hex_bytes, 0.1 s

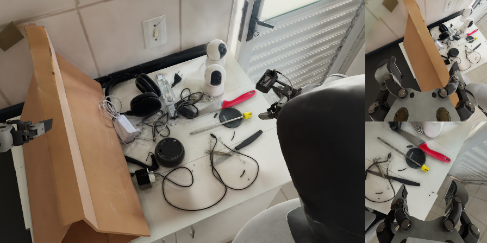R 277 833 614, -44 78 45, 60 -11 79, 96. L -332 541 361, 3 61 79, 100 1 -4, 121. Camera 956, 0 83 55, 100 0 0

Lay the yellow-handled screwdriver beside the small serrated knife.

80280E83A84677F7454DE800800800800800800000
